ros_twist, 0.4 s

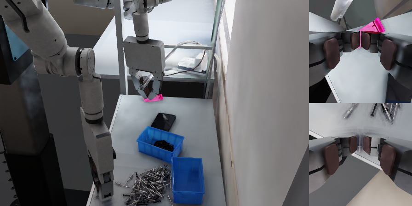R 353 -231 9, 0 0 -100, 51 -86 0, 24. L 404 320 14, 4 17 -98, 97 -26 0, 15. Camera 615 -937 830, -12 82 -55, 99 15 0

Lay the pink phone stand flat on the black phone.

right_twist: {linear: {x: -0.006, y: 0.000, z: -0.008}, angular: {x: 0.00, y: 0.00, z: 0.00}}
right_gripper: {position: 0.019}
left_twist: {linear: {x: 0.000, y: 0.000, z: 0.000}, angular: {x: 0.00, y: 0.00, z: 0.00}}
left_gripper: {position: 0.015}
